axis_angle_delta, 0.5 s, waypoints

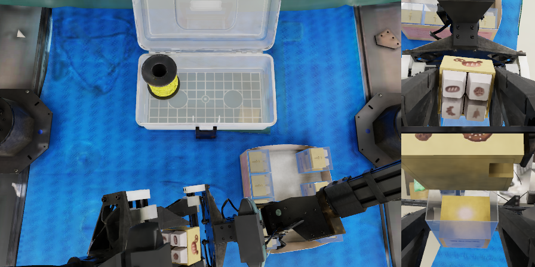R -215 83 222, -14 98 16, 99 14 2, 51. L -207 32 298, 8 -67 -73, -99 -14 2, 42. Camera -138 10 678, 20 0 -98, 1 -100 0

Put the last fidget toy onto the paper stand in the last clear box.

right position: 0.0 0.0 0.0; gripper: 4.0
left position: -0.2 0.3 -0.1; rotation: -0.85 0.07 -0.52 0.8; gripper: 3.1
